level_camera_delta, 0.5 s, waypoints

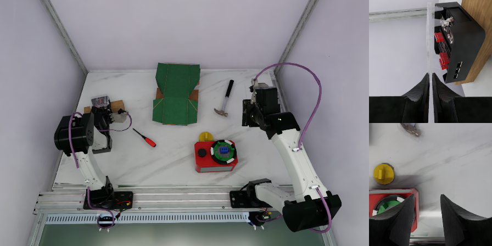R 264 726 457, -1 72 69, 100 -1 2, 40. L -436 865 602, -25 17 95, 4 98 -17, 5. Camera 960, 0 86 51, 100 0 0

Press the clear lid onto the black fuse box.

R500500500500500500501 L500503496499500500495
